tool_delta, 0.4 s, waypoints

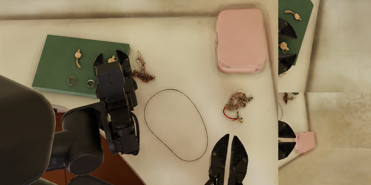R 104 670 163, 21 28 94, 97 3 -23, 8. L -144 815 419, -20 38 90, 98 0 22, 32. Camera 870, -8 93 37, 100 9 0

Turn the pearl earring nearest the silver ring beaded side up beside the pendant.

R500500500500500500499 L492500504500500500501
